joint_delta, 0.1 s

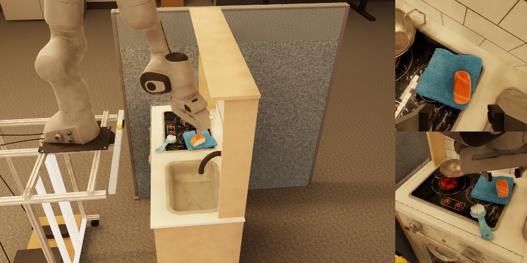R joints -9 14 0 -157 9 181 -3, 415 -80 86, 17 -3 -98, 49 -86 11, 58. Camera 326 -1119 843, 8 80 -60, 99 -10 0

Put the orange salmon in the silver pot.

R499551507528504523503501
